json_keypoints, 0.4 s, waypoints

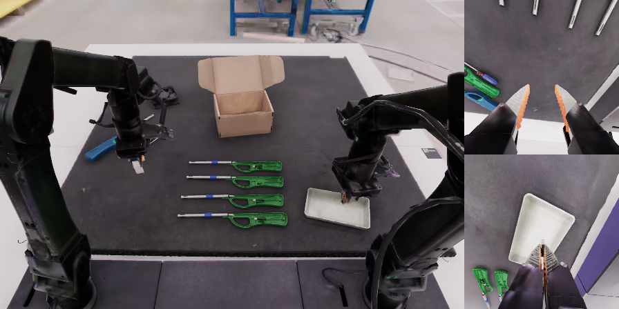R 216 -273 65, 0 0 -100, -99 -14 0, 5. L 311 223 98, -1 0 -100, -98 -17 1, 40. Camera -220 -7 623, 73 0 -69, 0 -100 -1
{"right": {"points": [216.6, -273.2, 185.0, 228.8, -271.7, 65.0, 204.1, -275.3, 65.1]}, "left": {"points": [312.6, 223.1, 218.2, 281.6, 218.3, 98.6, 340.7, 228.6, 97.9]}}

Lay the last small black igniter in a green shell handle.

{"right": {"points": [235.9, -237.2, 201.7, 242.1, -231.3, 81.6, 227.2, -244.6, 81.8]}, "left": {"points": [312.9, 222.9, 218.4, 281.8, 218.0, 98.8, 341.0, 228.4, 98.1]}}
